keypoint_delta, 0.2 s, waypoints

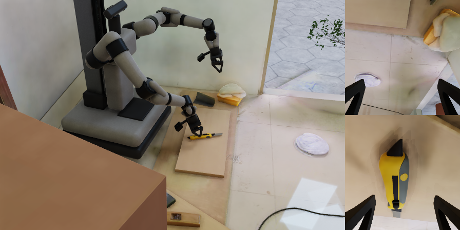R 144 1238 1645, 34 94 11, -23 -3 97, 72. L 275 961 1900, 32 95 -2, 7 -1 100, 89. Camera 1309, 0 56 83, 100 0 0

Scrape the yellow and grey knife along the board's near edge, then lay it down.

R493463494500499490498503499 L500500500
